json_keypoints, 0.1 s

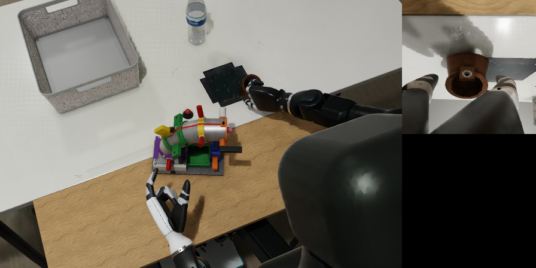R 604 -241 39, 73 -4 -68, 3 100 -3, 70, tips -18 27 218, -12 110 212, -21 60 145, -42 70 137, -64 81 133. L 379 102 194, 62 -42 66, 74 60 -31, 79, tips 21 65 187, 14 161 182, 26 99 132, 45 106 120, 66 117 112. Camera -4 184 1107, 44 -18 -88, -38 -93 0
{"right": {"points": [516.0, -235.5, 120.5, 602.9, -285.4, 40.7, 605.3, -195.6, 37.7], "thumb": [-18.2, 26.8, 217.8], "index": [-11.6, 110.3, 212.3], "middle": [-21.0, 59.8, 145.1], "ring": [-41.8, 69.9, 136.5], "little": [-63.9, 80.8, 133.4]}, "left": {"points": [305.1, 152.2, 114.7, 415.7, 131.1, 179.1, 342.7, 72.3, 209.7], "thumb": [20.9, 64.6, 186.8], "index": [14.2, 160.8, 182.0], "middle": [26.1, 98.6, 132.1], "ring": [45.3, 106.1, 119.7], "little": [66.2, 116.6, 111.9]}}

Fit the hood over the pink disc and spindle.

{"right": {"points": [516.0, -236.6, 119.4, 603.0, -290.3, 39.7, 605.0, -192.5, 36.1], "thumb": [-18.2, 27.2, 217.8], "index": [-11.6, 110.1, 212.3]}, "left": {"points": [296.9, 140.8, 109.9, 411.9, 118.8, 168.9, 330.3, 68.5, 214.1], "thumb": [21.0, 65.1, 186.8], "index": [14.2, 160.6, 182.1]}}
